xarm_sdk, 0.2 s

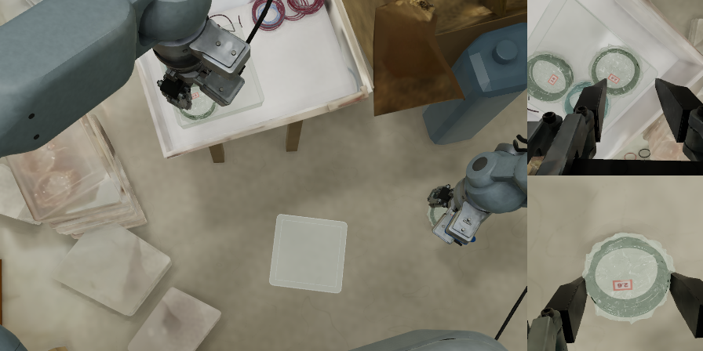R 245 -371 42, 0 0 -100, 77 64 0, 63. L 484 46 436, 0 0 -100, -66 75 0, 40. Camera 139 45 1330, 22 -6 -97, -29 -96 0
right.set_servo_cartesian([245.1, -370.8, 41.6, 179.9, 0.2, 129.9])
right.set_gripper_position(528)
left.set_servo_cartesian([484.2, 46.0, 436.1, 179.7, -0.1, -138.8])
left.set_gripper_position(338)

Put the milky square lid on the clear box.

right.set_servo_cartesian([244.8, -370.9, 41.5, 180.0, 0.2, 129.9])
right.set_gripper_position(423)
left.set_servo_cartesian([449.0, 41.6, 434.0, 180.0, 0.3, -147.2])
left.set_gripper_position(183)
